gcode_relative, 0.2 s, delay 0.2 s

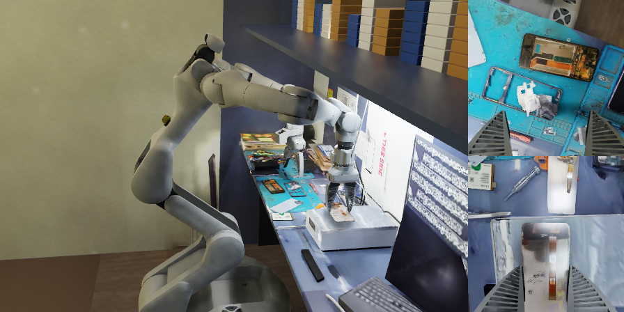R 445 -266 126, 0 0 -100, 100 -2 0, 67. L 400 234 80, 0 0 -100, -34 94 0, 119. Base. Camera -119 -1677 867, 12 93 -34, 99 -12 0

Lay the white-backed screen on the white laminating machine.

T1 G91 G1 X0.6 Y-0.2 Z-0.8 A0.0 B0.0 C0.0 S52.8
